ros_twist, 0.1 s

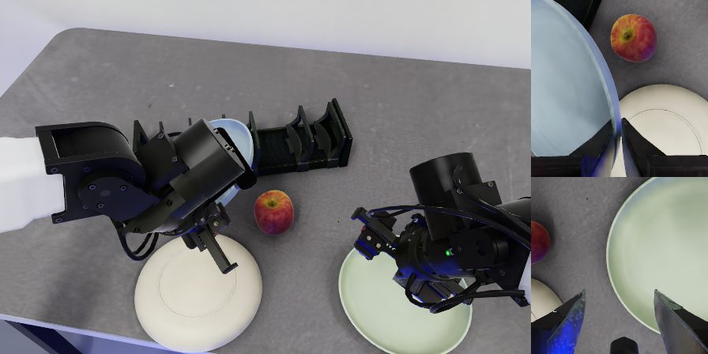R 252 -173 114, 34 26 -90, -36 -85 -38, 52. L 265 62 160, 53 -10 -84, -67 -66 -34, 5. Camera -27 -59 615, 62 10 -78, 16 -99 0

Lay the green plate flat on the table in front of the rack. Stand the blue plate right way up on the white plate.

right_twist: {linear: {x: 0.000, y: 0.000, z: 0.000}, angular: {x: 0.00, y: 0.00, z: 0.00}}
right_gripper: {position: 0.053}
left_twist: {linear: {x: -0.125, y: 0.004, z: -0.078}, angular: {x: 0.47, y: -0.03, z: -0.36}}
left_gripper: {position: 0.000}
